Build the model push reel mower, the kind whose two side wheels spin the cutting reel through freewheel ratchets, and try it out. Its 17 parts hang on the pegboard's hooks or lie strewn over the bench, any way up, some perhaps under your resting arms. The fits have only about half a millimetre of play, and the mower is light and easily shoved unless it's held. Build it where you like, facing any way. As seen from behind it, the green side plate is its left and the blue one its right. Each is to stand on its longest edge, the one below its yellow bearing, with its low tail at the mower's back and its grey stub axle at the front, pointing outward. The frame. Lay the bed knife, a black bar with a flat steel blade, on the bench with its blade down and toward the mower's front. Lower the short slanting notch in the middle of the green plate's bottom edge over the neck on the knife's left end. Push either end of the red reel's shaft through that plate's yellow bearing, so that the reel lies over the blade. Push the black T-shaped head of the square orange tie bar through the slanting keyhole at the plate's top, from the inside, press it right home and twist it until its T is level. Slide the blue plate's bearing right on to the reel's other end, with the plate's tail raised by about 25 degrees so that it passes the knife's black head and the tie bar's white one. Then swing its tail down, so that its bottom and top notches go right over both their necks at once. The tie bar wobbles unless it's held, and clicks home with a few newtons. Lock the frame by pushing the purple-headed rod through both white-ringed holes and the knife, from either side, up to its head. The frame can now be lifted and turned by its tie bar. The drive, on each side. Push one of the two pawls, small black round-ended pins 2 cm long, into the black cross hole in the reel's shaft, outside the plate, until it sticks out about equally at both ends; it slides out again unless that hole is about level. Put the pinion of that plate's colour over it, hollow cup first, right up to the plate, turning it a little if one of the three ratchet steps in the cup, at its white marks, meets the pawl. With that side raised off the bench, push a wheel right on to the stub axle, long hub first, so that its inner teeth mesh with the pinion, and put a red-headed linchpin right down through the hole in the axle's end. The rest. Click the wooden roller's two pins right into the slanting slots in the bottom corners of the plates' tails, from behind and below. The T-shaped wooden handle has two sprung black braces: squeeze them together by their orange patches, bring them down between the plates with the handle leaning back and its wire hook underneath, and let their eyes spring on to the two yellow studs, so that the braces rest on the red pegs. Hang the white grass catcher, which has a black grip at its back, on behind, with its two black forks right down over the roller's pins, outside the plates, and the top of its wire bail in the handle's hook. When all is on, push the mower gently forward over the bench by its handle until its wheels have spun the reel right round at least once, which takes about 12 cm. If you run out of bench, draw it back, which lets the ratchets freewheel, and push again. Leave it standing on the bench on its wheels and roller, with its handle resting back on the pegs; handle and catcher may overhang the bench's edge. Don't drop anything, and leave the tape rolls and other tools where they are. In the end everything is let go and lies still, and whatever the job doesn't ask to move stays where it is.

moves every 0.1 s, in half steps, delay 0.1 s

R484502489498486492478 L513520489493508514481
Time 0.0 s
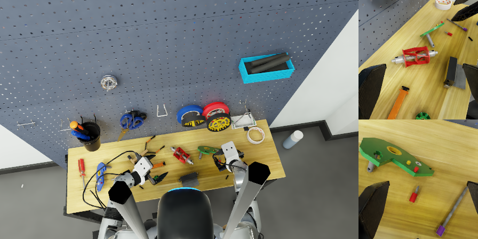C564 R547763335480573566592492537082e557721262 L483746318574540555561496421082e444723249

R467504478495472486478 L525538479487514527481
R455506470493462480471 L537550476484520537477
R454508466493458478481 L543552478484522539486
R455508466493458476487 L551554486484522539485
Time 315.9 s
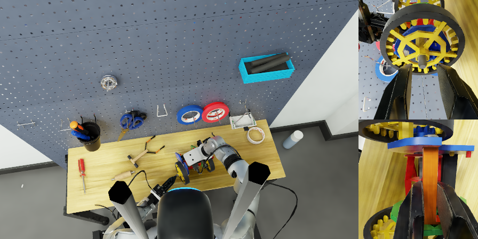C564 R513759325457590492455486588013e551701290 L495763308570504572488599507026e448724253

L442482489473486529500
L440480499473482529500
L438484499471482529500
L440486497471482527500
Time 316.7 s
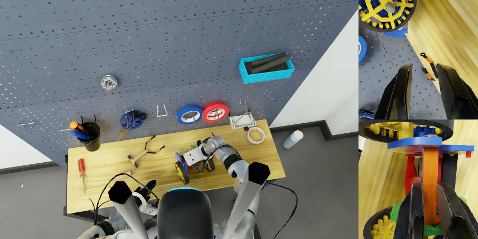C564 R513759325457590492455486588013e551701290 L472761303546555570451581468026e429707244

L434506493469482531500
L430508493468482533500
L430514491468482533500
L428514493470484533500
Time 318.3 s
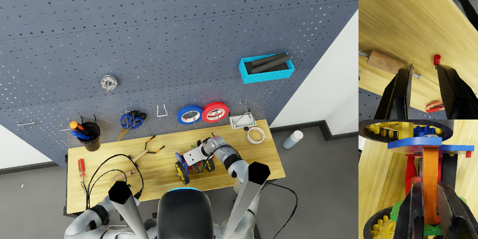C564 R513759325457590492455486588013e551701290 L438774297483595527437510423026e427703254

L470506499491494512500
L474506499493494512500
L472506499493494512500
L476502501496496510500
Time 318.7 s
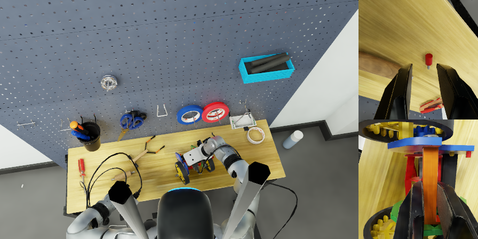C564 R513759325457590492455486588013e551701290 L435776296477595522438503422026e428704255

L478498503498496508500
L484496503
L488496503
L488496505
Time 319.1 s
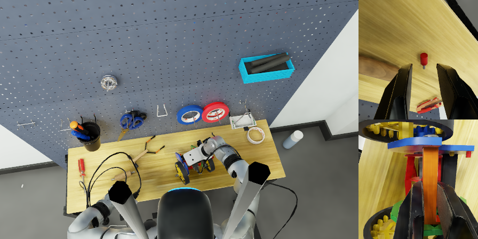C564 R513759325457590492455486588013e551701290 L434776296475595519438500421026e428705256

L488496505
L490496504
L494496504
L496496504
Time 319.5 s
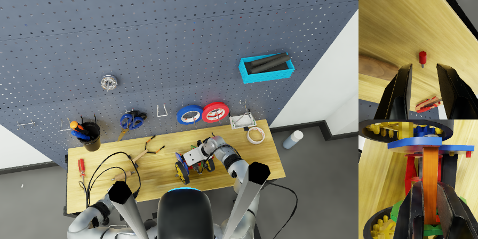C564 R513759325457590492455486588013e551701290 L433776296474595519439499421026e428705256

L496498502
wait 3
L494510506500498500500
L492520508500496500500
L494526508
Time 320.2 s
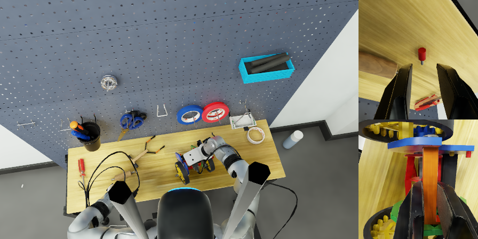C564 R513759325457590492455486588013e551701290 L431776297472594520440499420026e428705256

L498522502498498498500
L498520500
L500518500
L500520500
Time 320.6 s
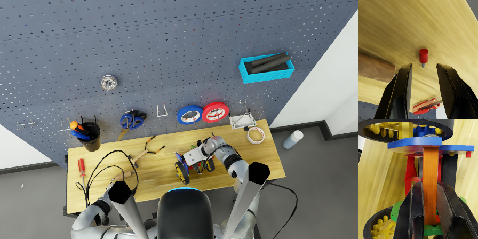C564 R513759325457590492455487588013e551701290 L430779299472594519442499419026e430707257

L500520500
L500516500
L504512498
L504508498
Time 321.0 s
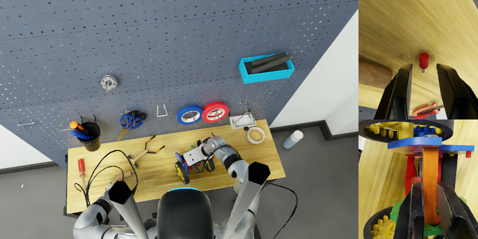C564 R513759325457590492455487588013e551701290 L429782299472594519442499419026e431708258

L506508498
L506508498
L508508498500500500474
L506506496500500500474
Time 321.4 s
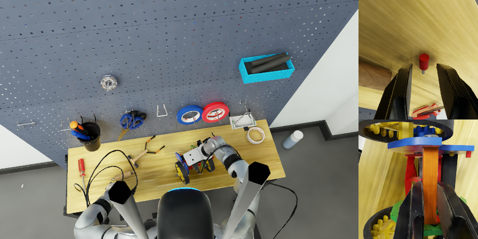C564 R513759325457590492455487588013e551701290 L429782299472594519442499419019e431708259

L506504498500500500488
L506504496498502498492
L506504496498502498492
L506504496498502498492
L506504496
L504504496
L504502496
L504502498
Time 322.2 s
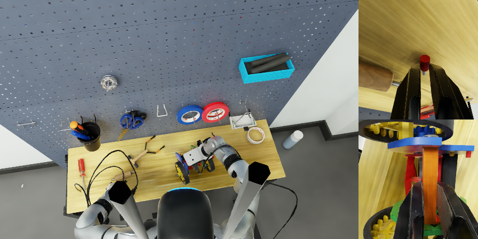C564 R513759325457590492455487588013e551701290 L429783299472594519442499419009e431708258

L504502498
L504502498
L504502498
L502502498
L502502498
L502502498
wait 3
L514480499498496492492
L526460501499492486492
L546452504499484474492
L547450514501478468492
L557454515502476462492
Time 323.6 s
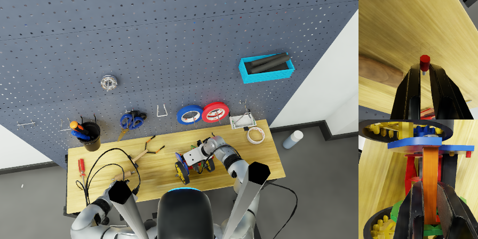C564 R513759325457590492455487588013e551701290 L435778299482597517444504417009e430706258

L557456515500476462492
L557456515500474462492
L557458517500474462492
L553460514500474462492
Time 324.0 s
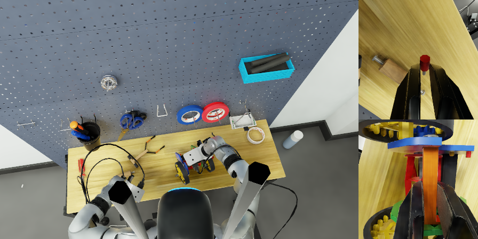C564 R513759325457590492455487588013e551701290 L447772300503599514457514411009e429705257

L549462516500474462492
L549464516500474460492
L551464516500476460492
L549466516502476460492
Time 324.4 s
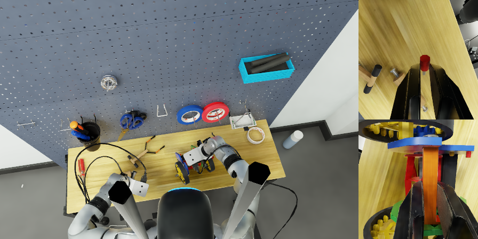C564 R513759325457590492455487588013e551701290 L456767301524596514474520405009e429705256

L547468518502476460492
L545470520500474460492
L545472520500476460492
L545474520500474460492
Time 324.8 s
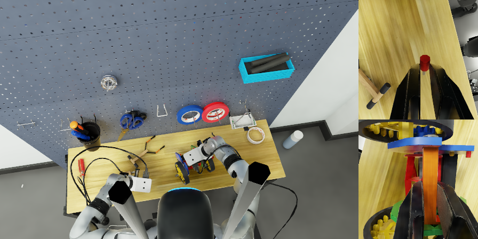C564 R513759325457590492455487588013e551701290 L466763302544588517492523403009e429707255

L547474520500476460492
L551472520500476460492
L551472522500476460492
L555472523498476460492
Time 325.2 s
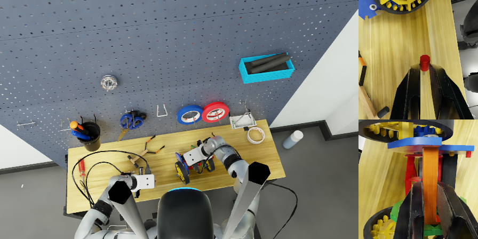C564 R513759325457590492455487588013e551701290 L476760304562575523510522403009e432711253

L555472523498476462492
L557474523498476462492
L555476521498478464492
L537480518499484474492
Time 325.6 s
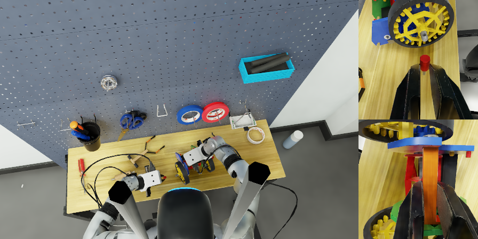C564 R513759325457590492455487588013e551701290 L487756307574559531527516405009e436716252

L527484513497486480492
L525486513497488482492
L530486511497488480492
L524488511499490484492
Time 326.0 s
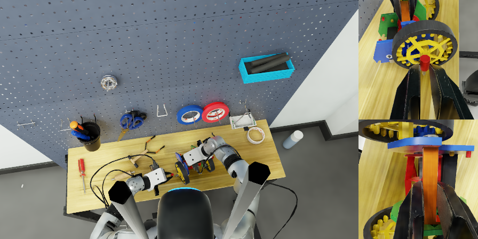C564 R513759325457590492455487588013e551701290 L494753309579549537536511407009e440720252

L516490509499492488492
L512496507498494490492
L512502505498496492492
L512506505500496492492
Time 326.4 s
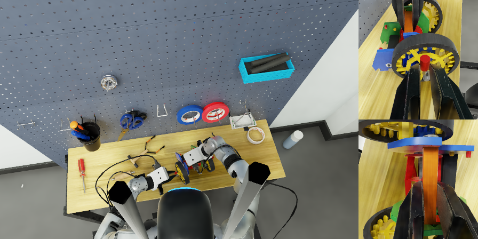C564 R513759325457590492455487588013e551701290 L497753311580544540541508409009e442721252

L512508505500496492492
L510506502500496492492
L506504502
hold
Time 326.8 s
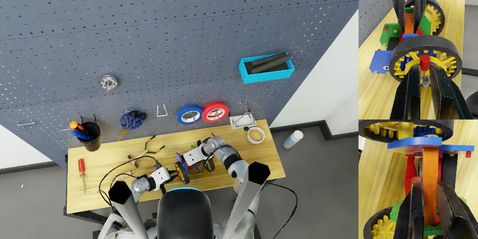C564 R513759325457590492455487588013e551701290 L499754311581540543544506410009e445723252

hold
hold
L502496500
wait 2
L500500498
L498504498
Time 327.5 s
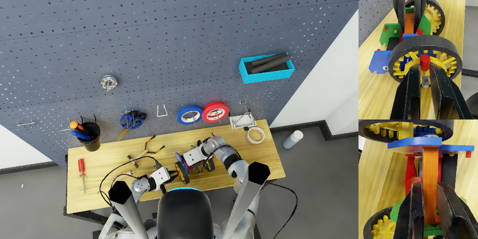C564 R513759325457590492455487588013e551701290 L499754311581539543544506411009e445723251

L498506498500500498492
L496510496
L496510496
L496506496
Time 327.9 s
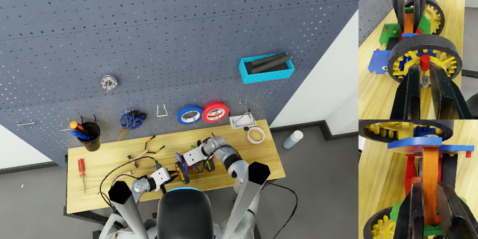C564 R513759325457590492455487588013e551701290 L499755311582538543544506411009e445723251

L498504498
L498504498
L498504498
L498504498
L498504498
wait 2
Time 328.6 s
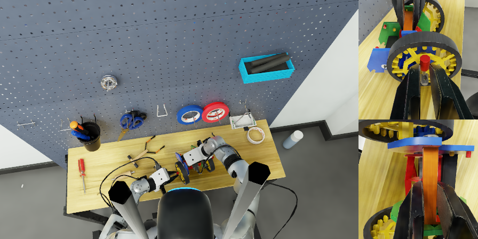C564 R513759325457590492455487588013e551701290 L499756311582539543544506411009e445723251

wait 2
L500502500
L498506500498500500492
L498508500
L500508500
L500506500
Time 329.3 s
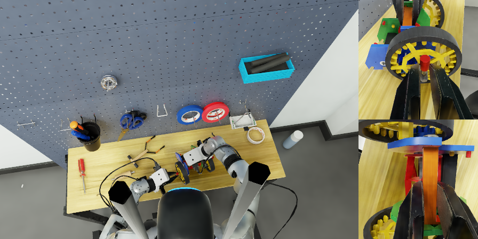C564 R513759325457590492455487588013e551701290 L498757311582539543545505411009e445723251

L500506502
L502504502
L502504502
hold
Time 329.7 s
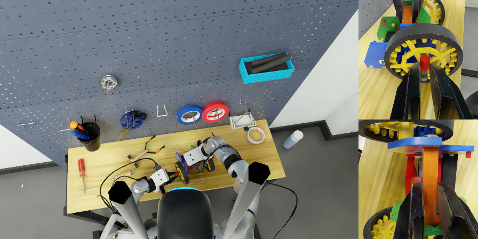C564 R513759325457590492455487588013e551701290 L498758311582539543545504411009e446724251

hold
hold
hold
L500502500
L500506500
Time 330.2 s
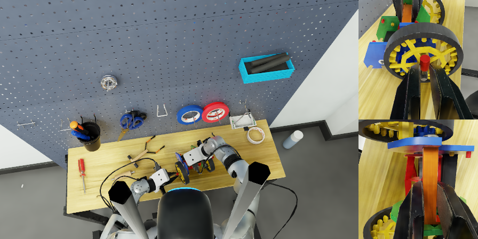C564 R513759325457590492455487588013e551701290 L498758311582539542544504411009e446724251

L500508502
L500510502
L500510500
L500508500
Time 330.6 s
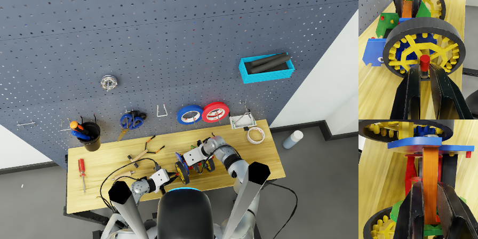C564 R513759325457590492455487588013e551701290 L498760311581539543545504411009e447724252

L500504500
hold
hold
hold
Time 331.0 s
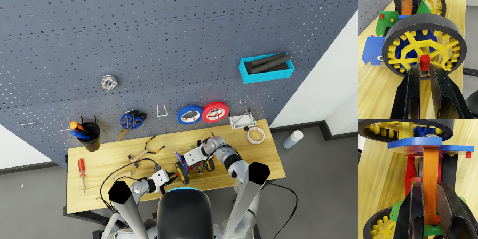C564 R513759325457590492455487588013e551701290 L498760311582539543544505411009e447724252

L500502500500500500514
L500502500500500500511
L500500500500500500508
hold
hold
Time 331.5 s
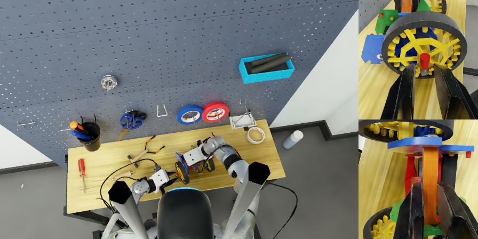C564 R513759325457590492455487588013e551701290 L498761311582539543545505411019e446724252

hold
L476488489
L453478478
L429484481498498510510
L422492492497498518510
L420502498495496522506
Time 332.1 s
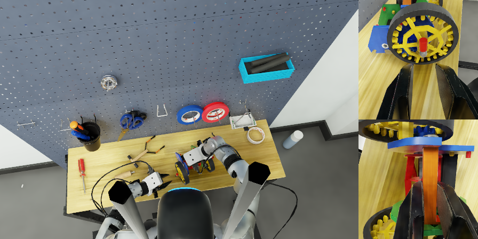C564 R513759325457590492455487588013e551701290 L490759307580543541543507410025e442721249

L416510500495496526508
L414512502495496528507
L420512502495496528500
L414514504492496534507
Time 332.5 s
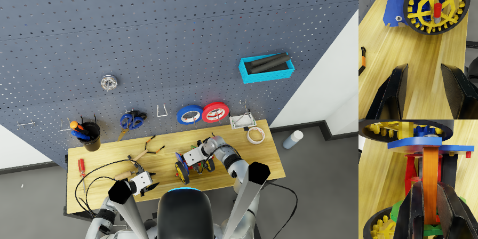C564 R513759325457590492455487588013e551701290 L477760307572556540541511410035e436716248

L410518506492496538507
L424514507495496532500
L425516513495496532500
L415522514494494538500
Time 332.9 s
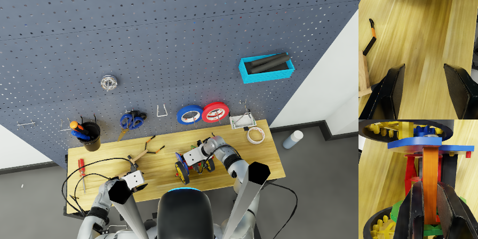C564 R513759325457590492455487588013e552701290 L465763307561570538539515409041e432712249

L427518513495494532500
R492498494506490504490 L430528507493496530500
R485496487510478508490 L421532510492496534500
R483496485510476508490 L421530510495496532500
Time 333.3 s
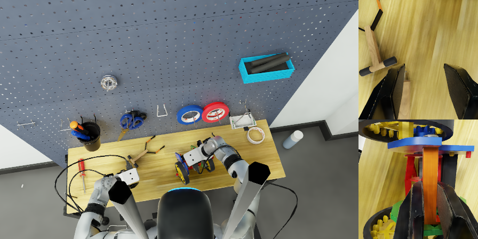C564 R512758324455589492452484586013e552701290 L453767310545582536536520409041e431710253

R481498483510474508490 L420536506494496534500
R483498481512472509490 L415540510494496534500
R483498481512474509490 L419538510494496534500
R479496479514470511490 L446526502495496522500
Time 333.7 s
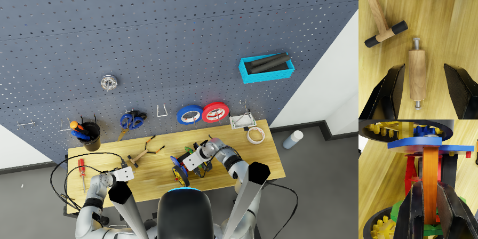C564 R510758322453588490441477578013e552701289 L443773312532589534532524408041e432710256

R475496477514466511490 L468512495497498512500
R473496473515460513490 L482502499
R473496471515458515490 L486500501
R469494473517458515490 L486500501
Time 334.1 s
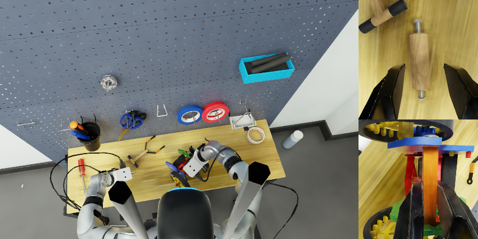C564 R507757318449585488429467562013e553702289 L439775312526591532530524408041e433710258

R469492473517460515490 L488498503
R479494483512474511490 L490498504
R479492485510476510490 L492498504
R477492485510476510490 L494498502
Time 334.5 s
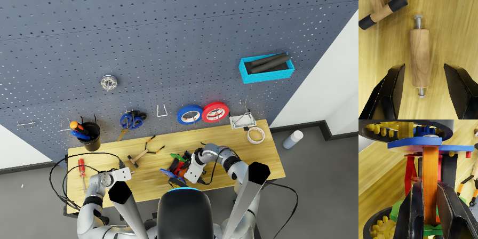C564 R503757314447583484421458544013e552702290 L438775312525591532531524408041e433710258

R479492485510474510490 L496498502
R482496489506484508490
R484496489506486508490
R484496489508484508490
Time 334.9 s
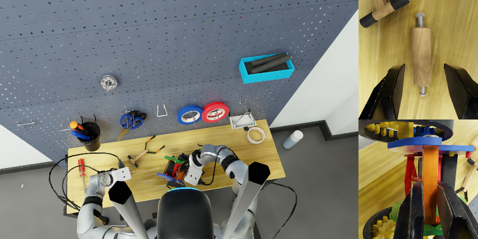C564 R501756312445582481418453533013e550702290 L438775312525591533531524408041e433710258

R481494485508480508490
R479492485508480510490
R484494489506486508490
R488496495502492506490
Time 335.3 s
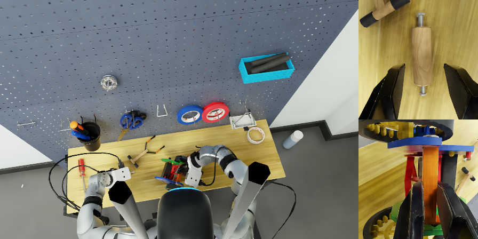C564 R499756310444580479417448521013e549702291 L438775312525591533531524408041e433710259

R490496498
R490496500
R492496500
R494496500
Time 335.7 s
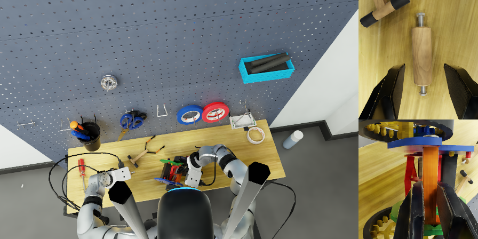C564 R499756310444580478417448520013e549701291 L438775312525591533531524408041e432710259

R494496498
R494496498
R496498500
hold
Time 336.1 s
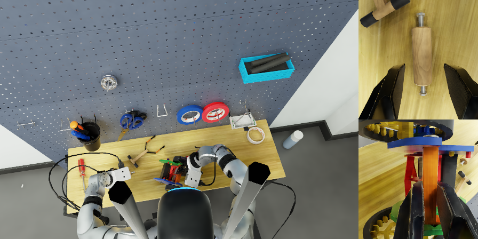C564 R498756310444580478417447519013e548701291 L438775312525591533531524408041e432710259

hold
hold
hold
L502510504500496500500
L502518508
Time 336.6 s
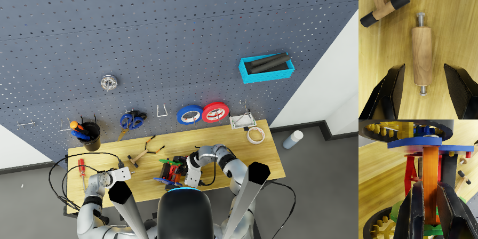C564 R498756310443579478418447520013e548701291 L438775312525591533531525408041e433710259

L502524508498494500500
L504522502
L506522498498498500496
L508520500
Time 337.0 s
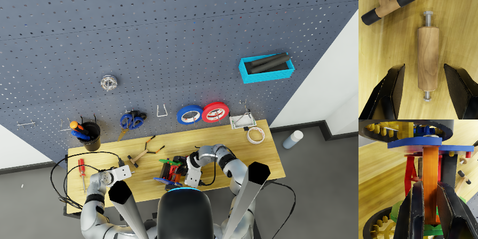C564 R498756310443579478418447520013e548701291 L437778314523591534534525409041e435712261

L512522503
L510520502
L508518496
L506512496
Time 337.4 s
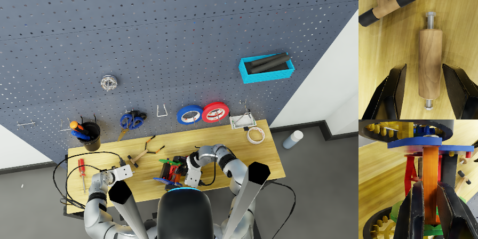C564 R498756310443579478418447520013e548701291 L438780315523591535535525410038e437713263

L508510496
L508508498
L510508498498502498472
L508506498498502498472
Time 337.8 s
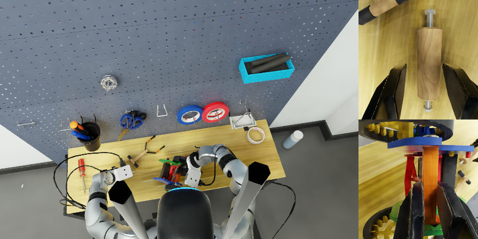C564 R498756310443579478418447520013e548701291 L438781315523591534535525410026e437713264

L508506496498502498484
L508506494498504500488
L510506496498504500488
L508506496498502500488
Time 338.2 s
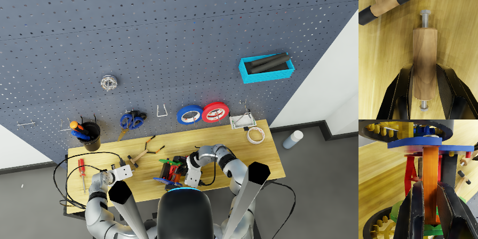C564 R498756310443579478418447520013e548701291 L438781316523591534535525410023e438713265

L506506494
L506504496
L506504496
L504504494
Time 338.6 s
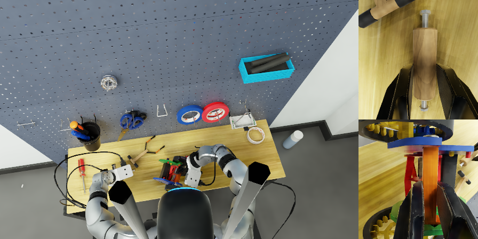C564 R498756310443579478418447520013e548701291 L438781316523591534534526410023e438713265

L504504494
L502504496
L502504496
L502504494
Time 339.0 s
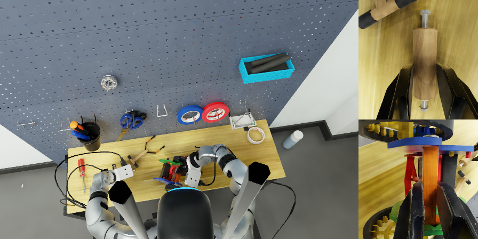C564 R498756310443579478418447520013e548701291 L438781316523591535534526410023e438713265

L500504496
L500504496
L502504496
L502504496
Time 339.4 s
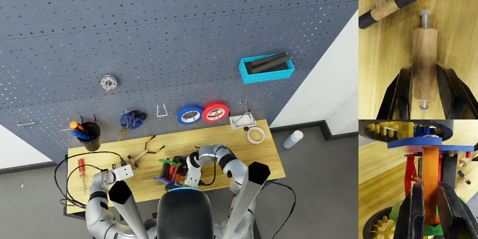C564 R498756310443579478418447520013e548701291 L438781316523591535534526410023e438713264

L500504496
L500504496
L508482494494494494490
L516460495490488490490
L526450495485476481490
L525442515487468479490
